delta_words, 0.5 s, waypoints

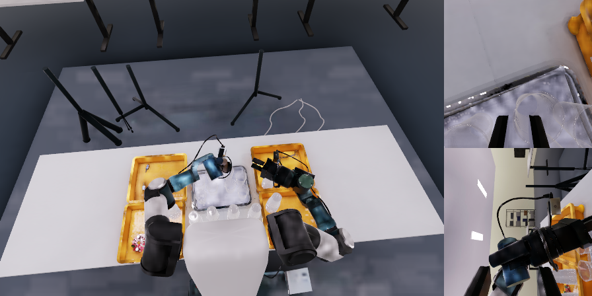R 134 999 521, -87 0 48, 0 100 0, 48. L -23 1196 606, 20 88 44, 97 -10 -24, 20. Camera 1334, -2 85 52, 100 2 0

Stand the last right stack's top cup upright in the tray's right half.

R right 63 up 45 near 10 open 1 L left 60 up 45 near 21 tipaway 0 open 29
